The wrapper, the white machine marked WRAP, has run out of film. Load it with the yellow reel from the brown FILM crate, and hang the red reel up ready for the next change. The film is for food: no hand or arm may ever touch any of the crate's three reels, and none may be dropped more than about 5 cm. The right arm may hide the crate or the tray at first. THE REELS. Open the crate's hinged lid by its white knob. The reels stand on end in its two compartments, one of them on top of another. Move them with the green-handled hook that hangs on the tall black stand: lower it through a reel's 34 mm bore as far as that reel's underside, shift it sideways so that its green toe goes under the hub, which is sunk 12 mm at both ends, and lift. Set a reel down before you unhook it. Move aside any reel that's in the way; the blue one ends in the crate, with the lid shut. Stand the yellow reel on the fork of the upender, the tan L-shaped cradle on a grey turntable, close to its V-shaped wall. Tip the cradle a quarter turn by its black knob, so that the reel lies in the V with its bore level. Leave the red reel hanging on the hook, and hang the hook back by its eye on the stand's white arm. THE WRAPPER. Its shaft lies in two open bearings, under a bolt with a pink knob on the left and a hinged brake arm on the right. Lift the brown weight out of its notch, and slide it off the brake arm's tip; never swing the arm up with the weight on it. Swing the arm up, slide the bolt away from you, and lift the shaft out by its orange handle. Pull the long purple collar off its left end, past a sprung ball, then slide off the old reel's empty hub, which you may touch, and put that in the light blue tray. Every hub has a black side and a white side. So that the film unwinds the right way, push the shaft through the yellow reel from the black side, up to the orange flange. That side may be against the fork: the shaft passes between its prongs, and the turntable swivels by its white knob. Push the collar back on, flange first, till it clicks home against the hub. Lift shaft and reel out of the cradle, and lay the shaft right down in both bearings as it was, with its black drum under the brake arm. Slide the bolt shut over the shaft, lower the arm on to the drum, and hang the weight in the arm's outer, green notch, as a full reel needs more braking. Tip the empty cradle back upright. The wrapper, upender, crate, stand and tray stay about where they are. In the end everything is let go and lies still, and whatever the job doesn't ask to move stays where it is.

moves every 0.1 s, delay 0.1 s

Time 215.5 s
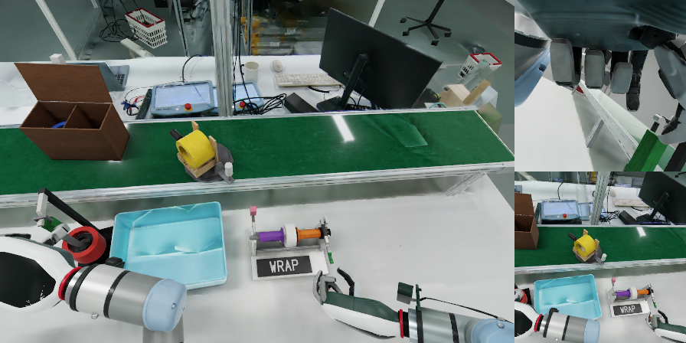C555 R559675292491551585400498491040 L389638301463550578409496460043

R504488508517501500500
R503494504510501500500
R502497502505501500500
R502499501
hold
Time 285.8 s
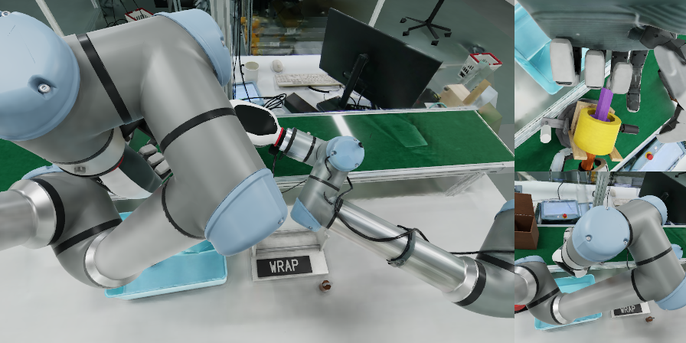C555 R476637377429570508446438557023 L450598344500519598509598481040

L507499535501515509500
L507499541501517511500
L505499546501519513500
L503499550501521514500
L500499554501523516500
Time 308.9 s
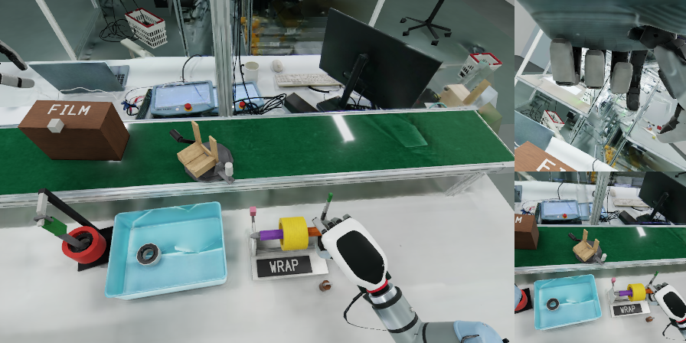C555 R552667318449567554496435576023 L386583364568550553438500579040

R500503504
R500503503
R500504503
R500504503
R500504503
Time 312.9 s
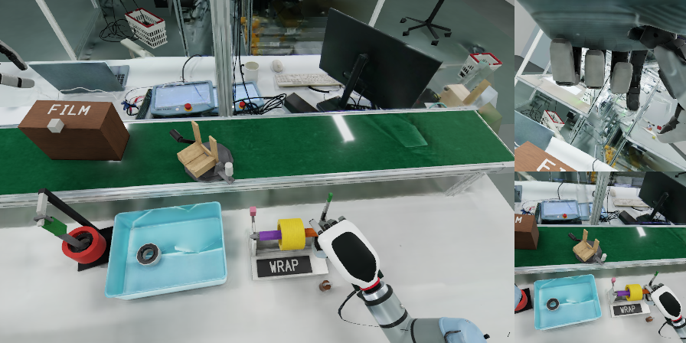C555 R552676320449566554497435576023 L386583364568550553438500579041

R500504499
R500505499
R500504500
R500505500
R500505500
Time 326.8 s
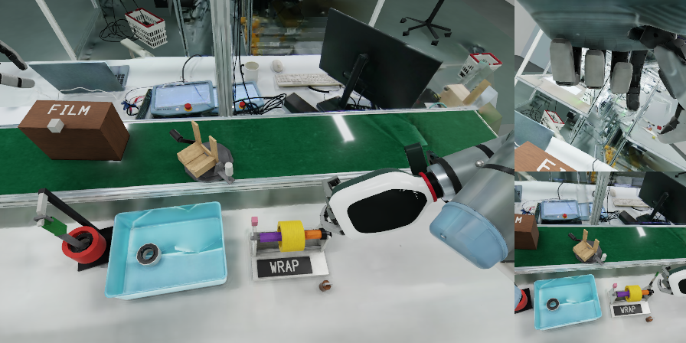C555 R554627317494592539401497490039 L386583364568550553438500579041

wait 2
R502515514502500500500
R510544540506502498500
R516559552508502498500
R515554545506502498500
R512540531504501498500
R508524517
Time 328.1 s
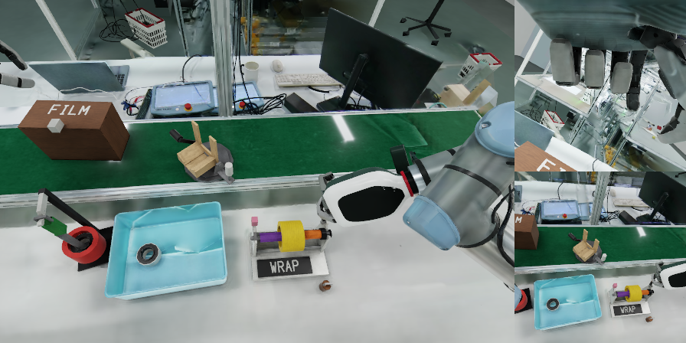C555 R558642331496589545400500492039 L386583364568550553438500579042

hold
hold
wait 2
R500504502500500500489
R499510505500500500489
R499515508500500500494
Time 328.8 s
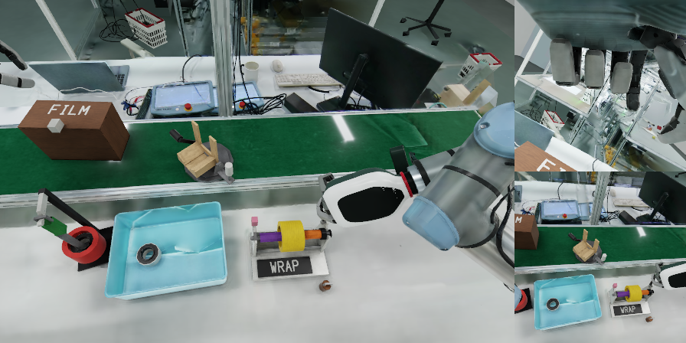C555 R558642331496589545400500492035 L386583364568550553438500579042

R499519510
R500519510
R500516508
R500512507
R500508505
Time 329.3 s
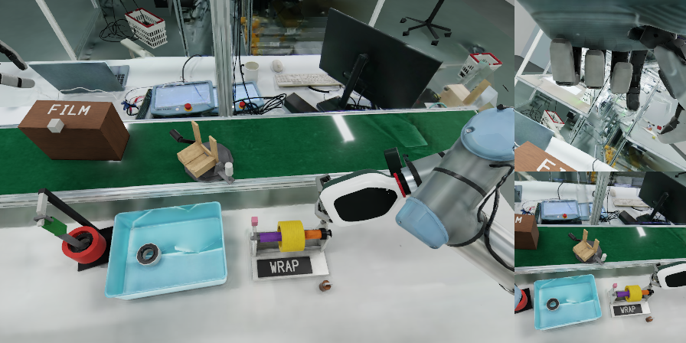C555 R557647333496589545400500492031 L386583364568550553438500579042

R500505503
R500503502500500500478
R500502501500500500478
R500501501500500500494
R500500500500500500506
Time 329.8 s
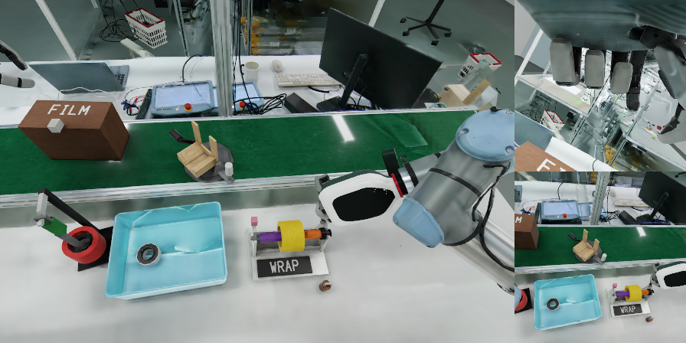C555 R557649334496589545400500492005 L386583364568550553438500579042

hold
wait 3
R501499496505500500500
R501497492509500501500
R501496488513500501500
R501495485515500501500
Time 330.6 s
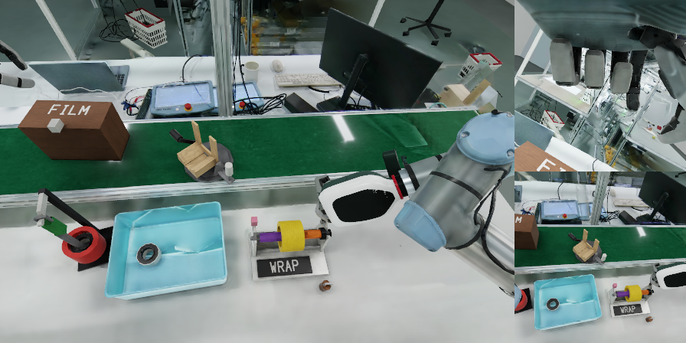C555 R557649334496587548400500492005 L386583364568550553438500579042

R501495484516500501500
R502496483517500501500
R501496483517500501500
R501496483518500501500
R501497483518500501500
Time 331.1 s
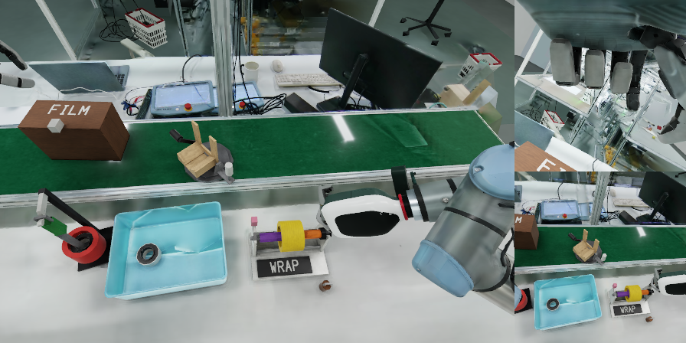C555 R558648330495578562400500492005 L386583364568550553438500579042

R501498482518500502500
R502498482518500502500
R502499482518500502500
R502499483518500501500
R501500483517500501500
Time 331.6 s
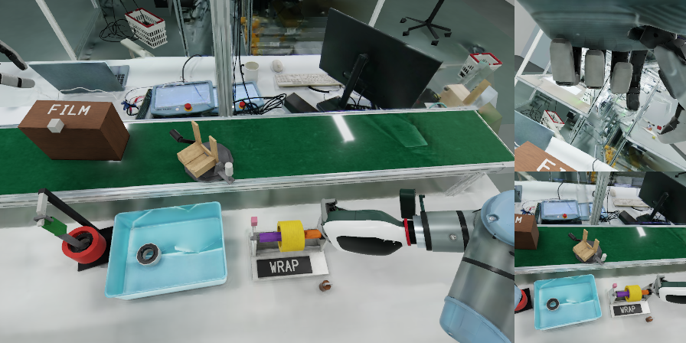C555 R558648324494565576400500492005 L386583364568550553438500579042

R501500484517500501500
R501501484518500501500
R501501484518500502500
R501502484518500502500
R501502484518500502500
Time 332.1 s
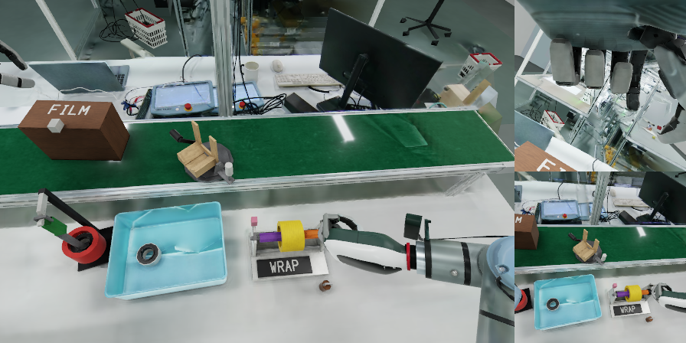C555 R558649320493550587400500492005 L386583364568550553438500579042

R501503484518500502500
R501503484518500502500
R501504484518500501500
R501504485518500501500
R501505485517500501500
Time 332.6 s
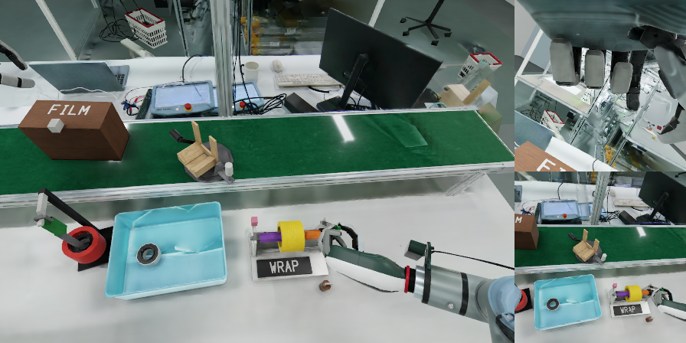C555 R559650315493532594400500492005 L386583364568550553438500579042

R501508485517500501500
R501509485517500502500
R501510485518500502500
R501511484518500502500
R502513484514500501500
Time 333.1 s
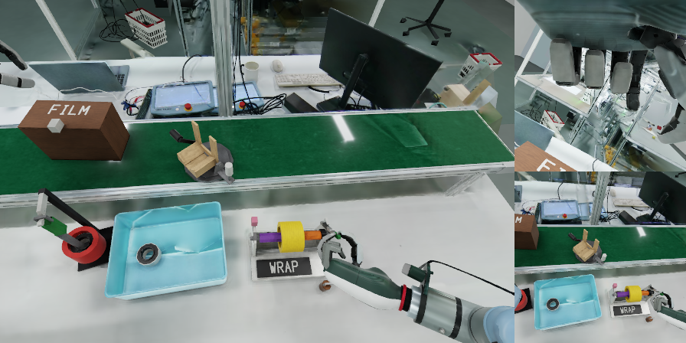C555 R559653311492514599400500492005 L386583364568550553438500579042

R502515484510500501500
R502515485506500500500
R502517486501500500500
R502518487498500500500
R501518488496500499500
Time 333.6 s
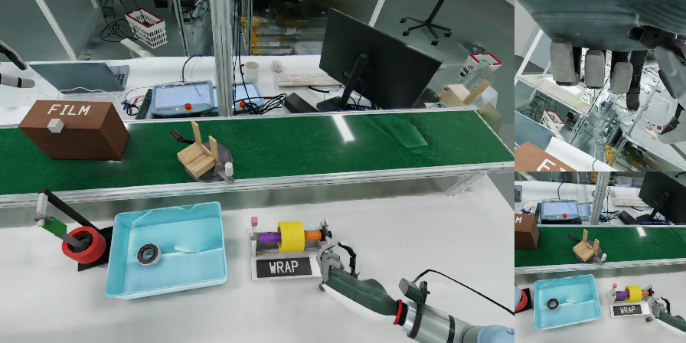C555 R559657306492505600400500492005 L386583364568550553438500579042

R501519489493500499500
R501520490490500499500
R501520491489500499500
R500521492487500499500
R500522493486500499500
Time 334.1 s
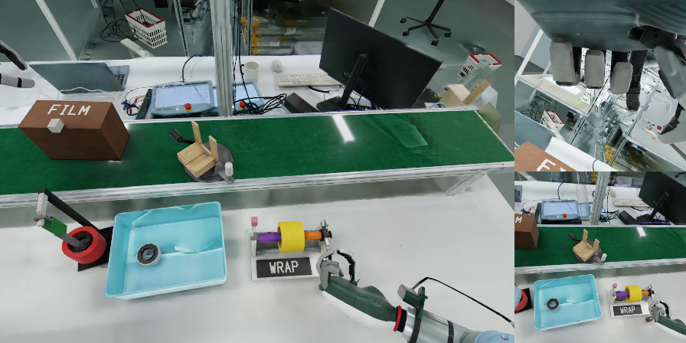C555 R560663303492512599400500492005 L386583364568550553438500579042

R500521494487500499500
R500520496487500499500
R500521497487500499500
R500517498489500499500
R500514500491500499500
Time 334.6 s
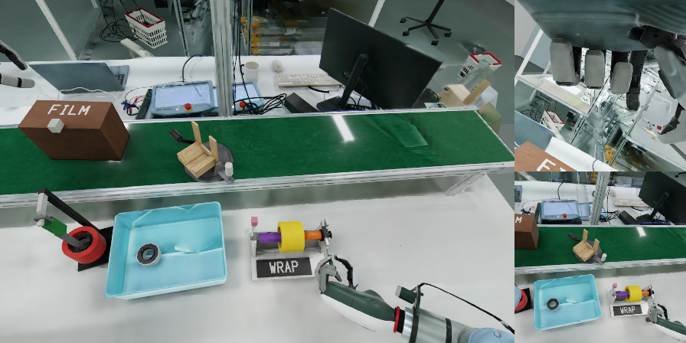C555 R560670301492526596400500492005 L386583364568550553438500579042

R500511502493500500500
R500507502495500500500
R500504502
R500502502
R501501502
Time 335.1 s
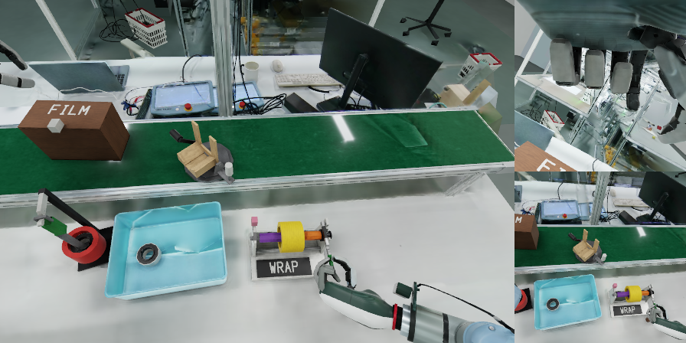C555 R560673301492533594400500491005 L386583364568550553438500579042

R501501502500501499534
R501500501500501499534
R500499501500501500522
R500499501500500500506
hold
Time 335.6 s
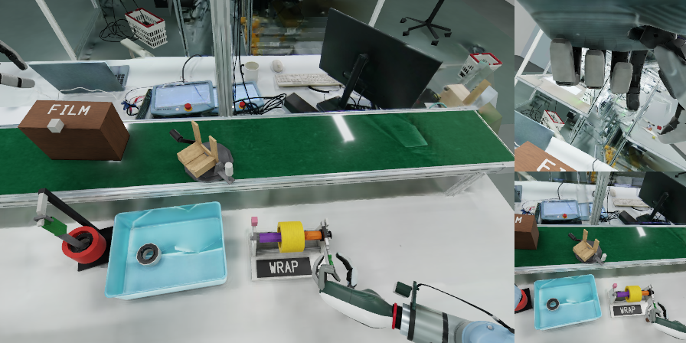C555 R560673301493533594400500492032 L386583364568550553438500579042

hold
hold
R500497496
R500496491
R501496488
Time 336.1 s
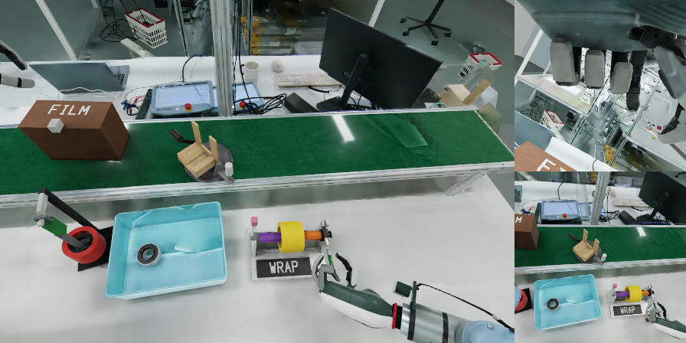C555 R560673301492533594400500492032 L386583364568550553438500579042

R501497488
R502497488
R502497488
R502497488
R501497488
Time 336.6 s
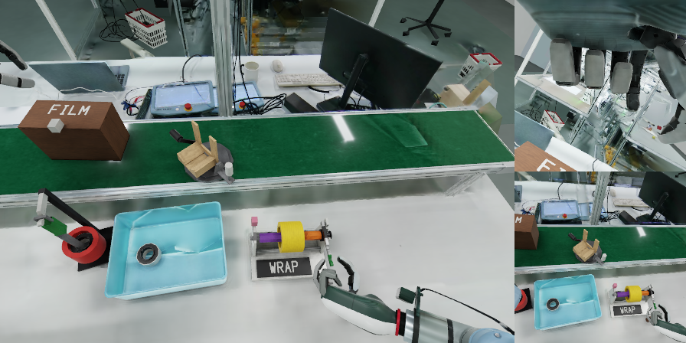C555 R560672298492533594400500492032 L386583364568550553438500579042

R501497488
R501497489
R501497490
R501498492
R501491494
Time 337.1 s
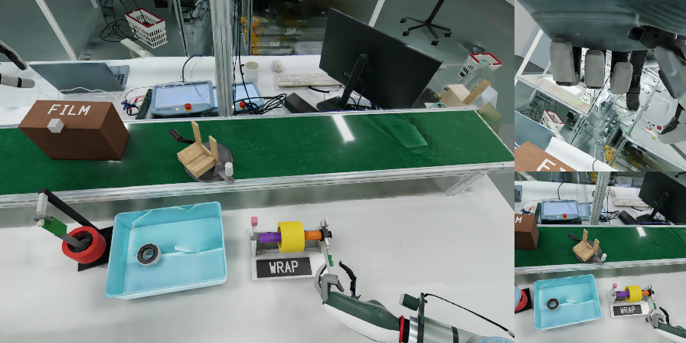C555 R560671294492533594400500492032 L386583364568550553438500579042

R501484496
R501485497
R502488498
R501493499
R501497499
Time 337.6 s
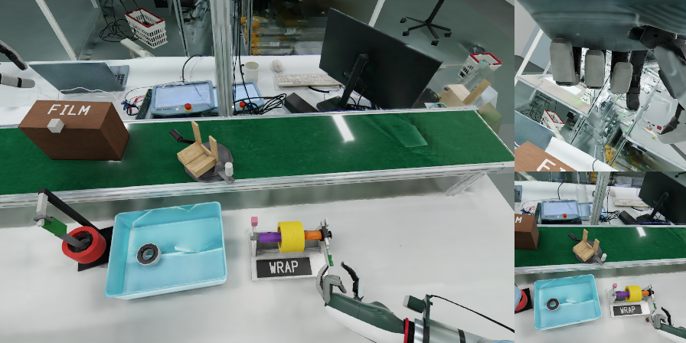C555 R560667293492533594400500492032 L386583364568550553438500579042

hold
hold
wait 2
R501516491
R502550471498499500500
R506582449496498500500
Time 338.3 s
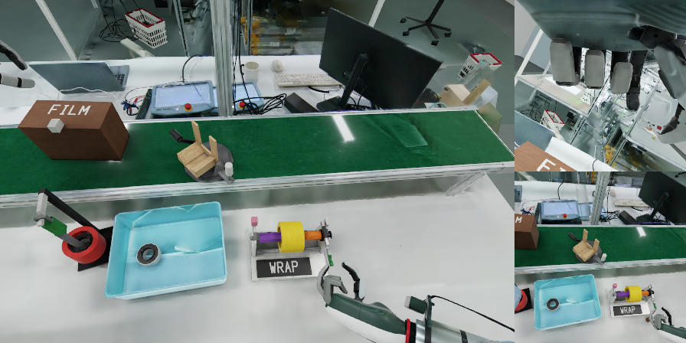C555 R560667292492533594400500492032 L386583364568550553438500579042

R509589443495497500500
R508571453496498500500
R506547468497498500500
R504526482
R502513491
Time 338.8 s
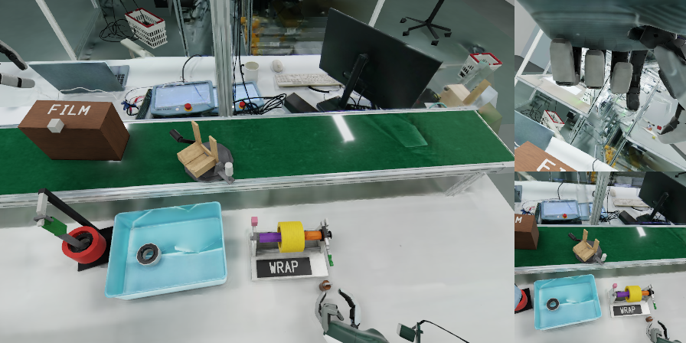C555 R563688279490537592401500489033 L386583364568550553438500579042

R500506496
R500503498
hold
hold
hold
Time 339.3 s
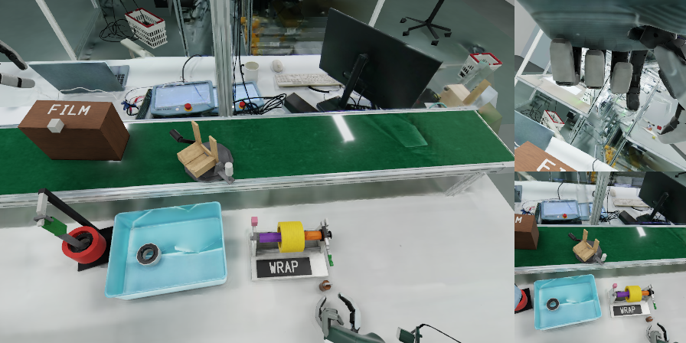C555 R563691277490537592401500489033 L386583364568550553438500579042

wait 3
R499501507500500500512
R498504512500500500512
R498506517500500500509
R499508520
R499509522
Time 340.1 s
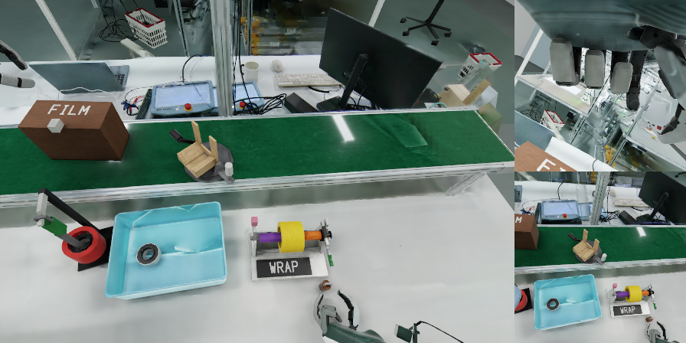C555 R562691280490537592401500489041 L386583364568550553438500579042

R499509522
R499508518
R499506514
R500504509
R500503506
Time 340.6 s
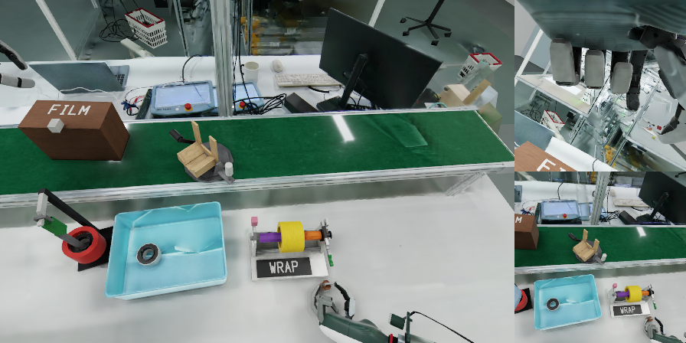C555 R562693285489537592401500489041 L386583364568550553438500579042

R501502503500500499460
R501501502500500499460
R501501501500500500479
R501501501500500500482
R501501501500500500482
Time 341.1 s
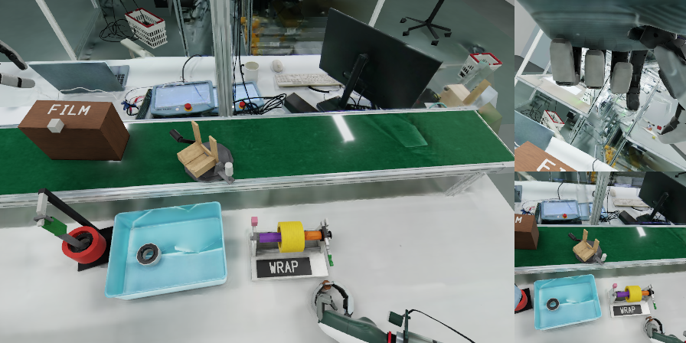C555 R562694286489537592401500489023 L386583364568550553438500579042

R501501501500500500482
R501498500
R501496500
R501484500
R501473500
R499458499500503500490
R496447498500506500490
R496450501500505500490
R497456505500504500490
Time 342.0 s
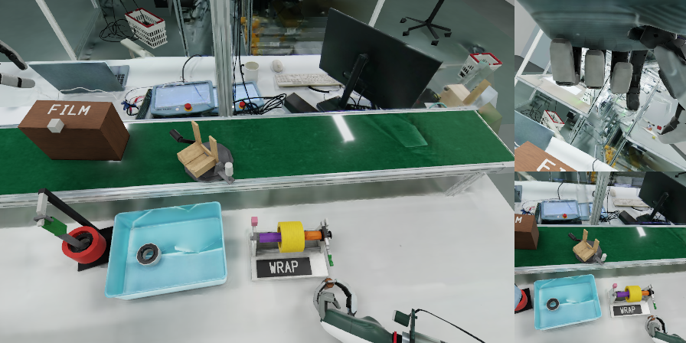C555 R561685286491537592400500491023 L386583364568550553438500579042

R498466508
R499475510
R500483514
R500489516
R500493520
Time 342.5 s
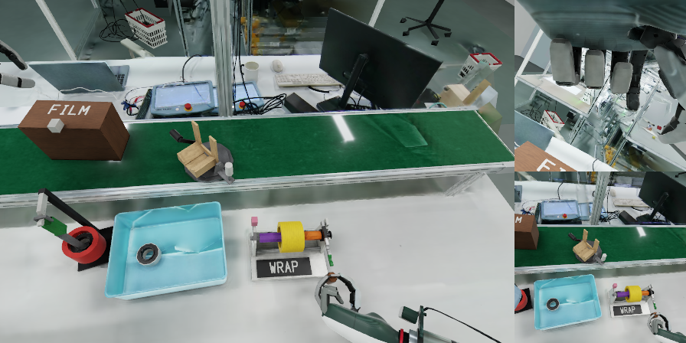C555 R560675289494537593400500493023 L386583364568550553438500579042

R498496522
R498497523
R499499524
R499500522
R500502517
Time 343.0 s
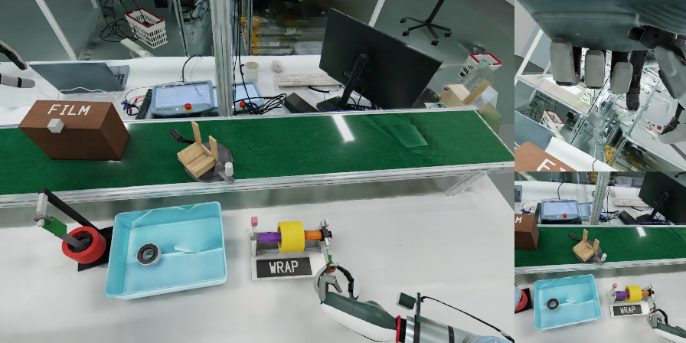C555 R560674295494537593400500493023 L386583364568550553438500579042

R500503513
R500506509
R500508505
R500507503
R500506502
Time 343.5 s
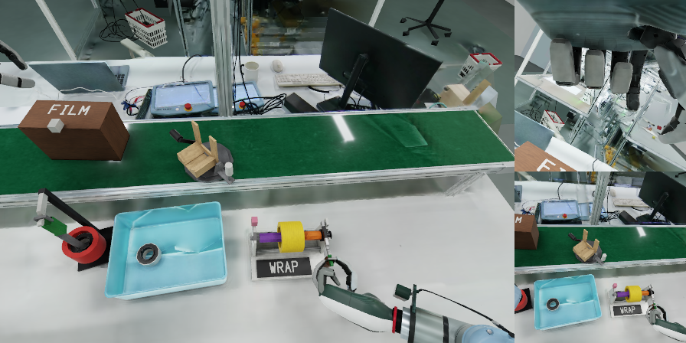C555 R560675299494537593400500493023 L386583364568550553438500579042

R500504501
R500503501
hold
hold
R500501500500500500529
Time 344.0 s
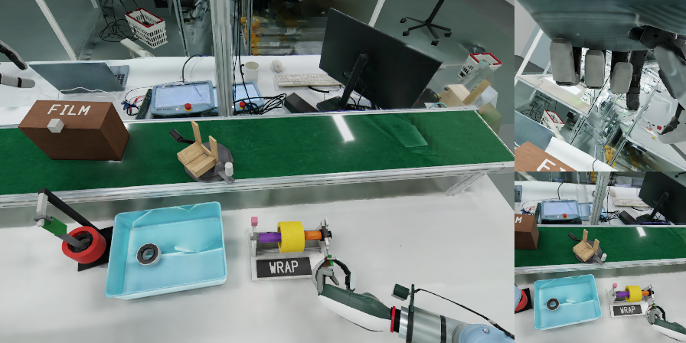C555 R560676299494537593400500493023 L386583364568550553438500579042

R500501500500500500529
R500501500500500500528
R500500500500500500507
hold
hold
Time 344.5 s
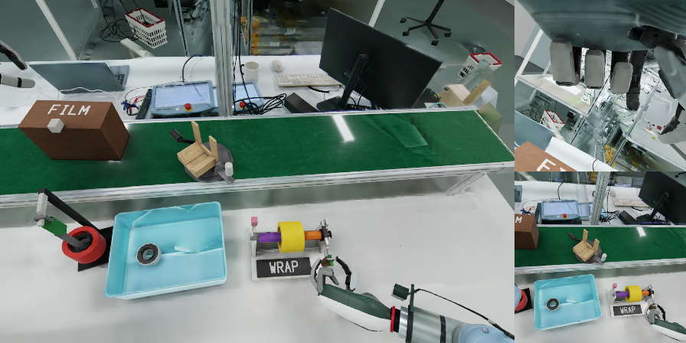C555 R560676299494537593400500493040 L386583364568550553438500579042

hold
R501498495
R501496490
R501495487
R501493485
R501493484
R501493485
R501494486
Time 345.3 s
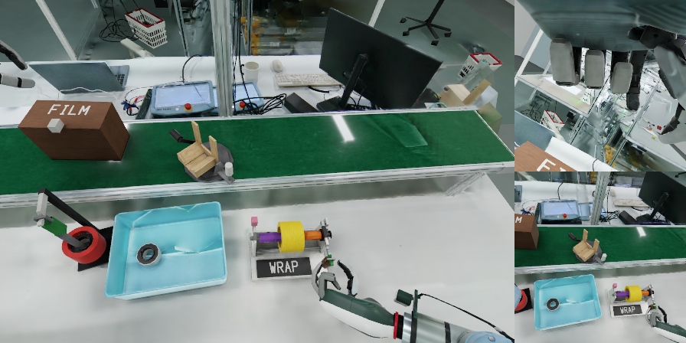C555 R560675296494537593400500493040 L386583364568550553438500579042

R501494487
R501495488
R501495489
R501496490
R501496491
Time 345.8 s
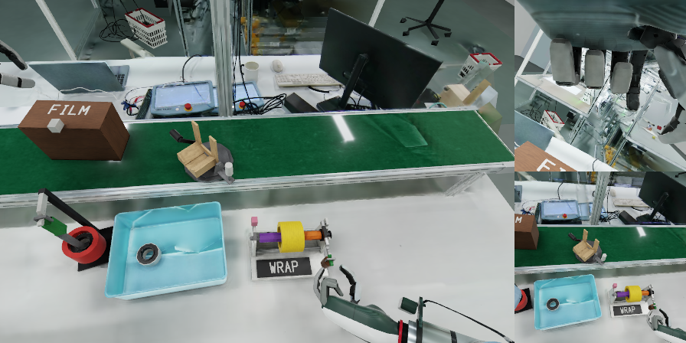C555 R560673292494537593400500493040 L386583364568550553438500579043

R500497493
R500490495
R500482497
R500483498
R501487499
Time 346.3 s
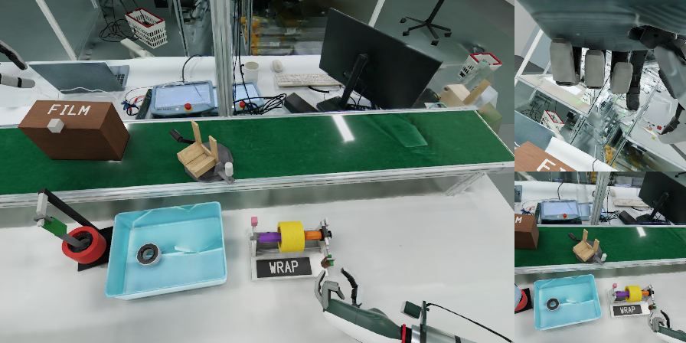C555 R560671290494537593400500493040 L386583364568550553438500579043

R501492499
R501496499
R501498499
hold
hold
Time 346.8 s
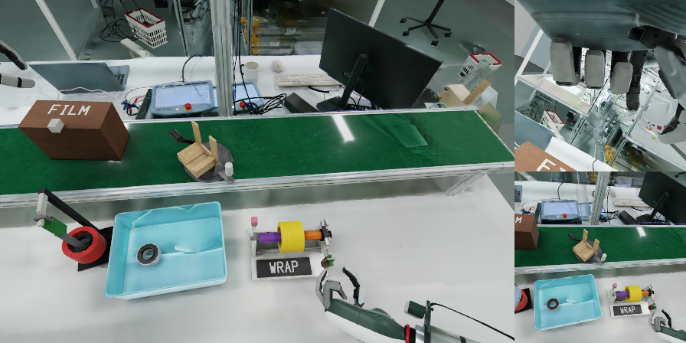C555 R560669290494537593400500493040 L386583364568550553438500579043

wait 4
L504502502500501501500
L515507508499504501500
L531514516497510502500
L551523526496517504500
L569531533495525506500
L585539538494532508500
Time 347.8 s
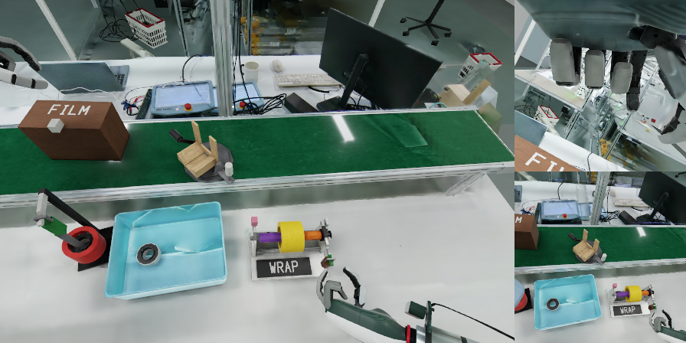C555 R561668290494537593400500493041 L392586368571552548444501583043

L596545539495539510500
L601549536496544513500
L600553531498548516500
L595556524500551518500
L585559516503553520500
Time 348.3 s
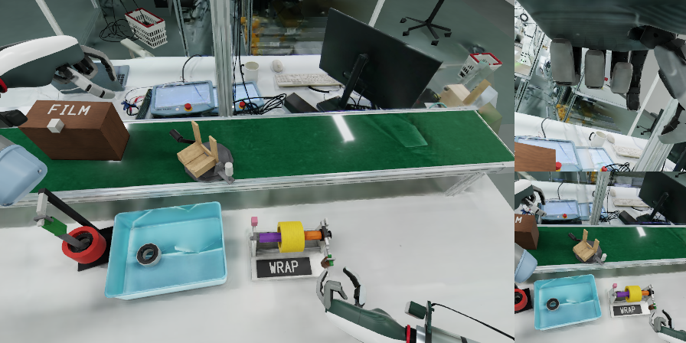C555 R561669290494537593400500493041 L420600379577562514481501598043

L572560510505554522500
L556561505507553522500
L540560502509551522500
L525557500510548521500
L513553500511543520500
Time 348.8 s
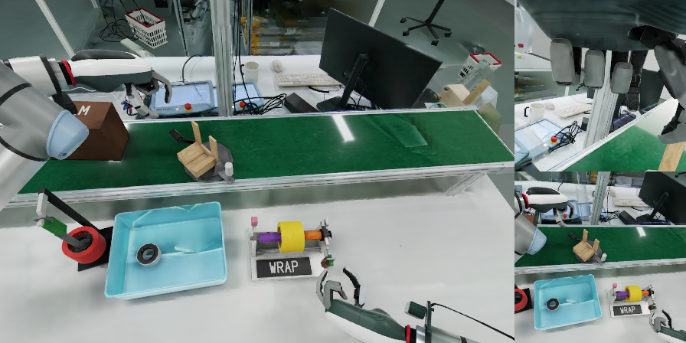C555 R561669290494537593400500493041 L442618382559578478536499593043

L503546501511538517500
L498538501509531514500
L496528502507522510500
L496518502505514507500
L497510501503508504500
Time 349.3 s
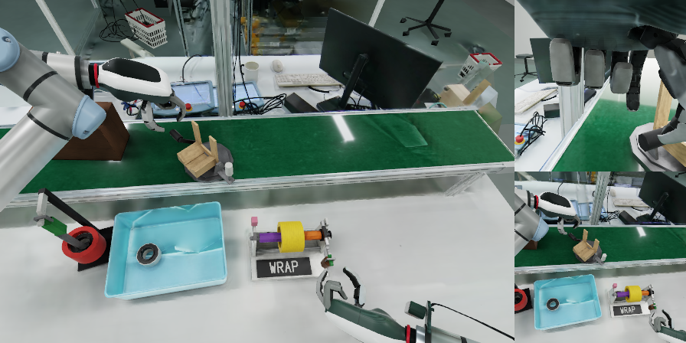C555 R561669290494537593400500493041 L444631382535588469567500574043

L498504501502504502500
hold
hold
hold
hold
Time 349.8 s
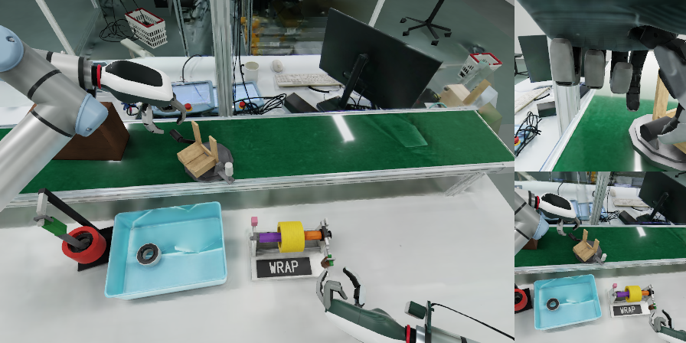C555 R561669290494537593400500493041 L443633382531590469571500570043

L502505499
L504510497
L506516495
L508521493
L508522492
L507519493
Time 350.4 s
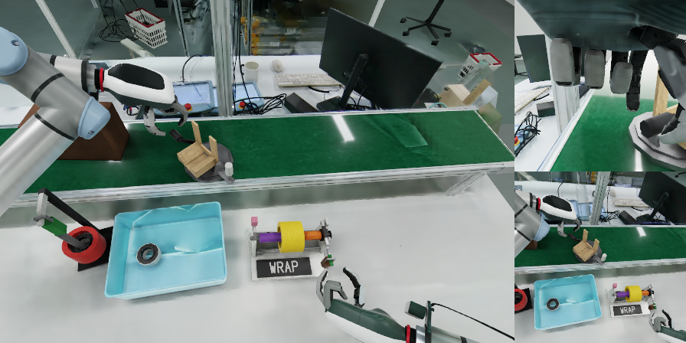C555 R561669290494537593400500493041 L444636382531590469571500570043

L506515494
L504511495
L502507496
L501505497499500500465
L501503497499500500465
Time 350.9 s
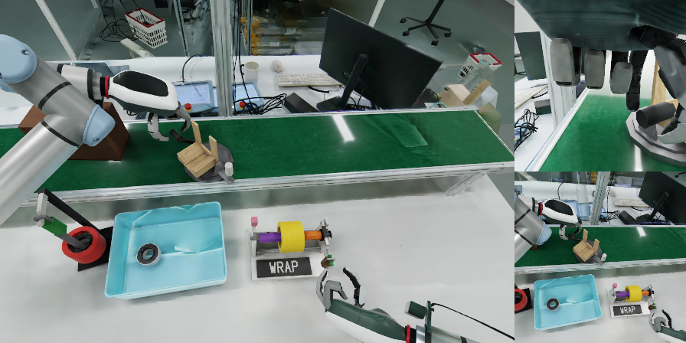C555 R561669290494537593400500493041 L445639381531590469571500570037

L501503498499500500483
L501502498499500500494
L501502498499500500494
L501502498499500500494
L503498501499500500504
L506493504
L509490507
L513488511
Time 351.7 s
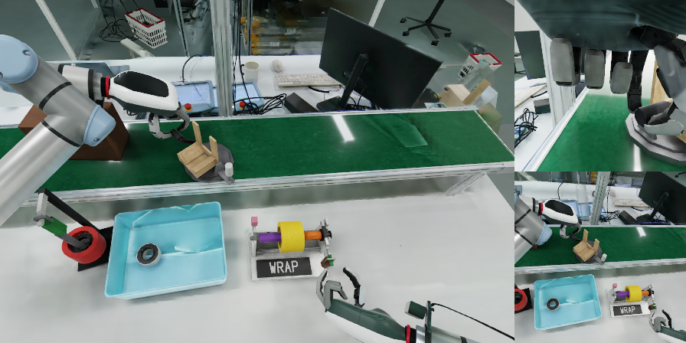C555 R561669290494537593400500493041 L446639381531590469571500570019

L514488514
L515489515
L516491516
L516494517
L517497517
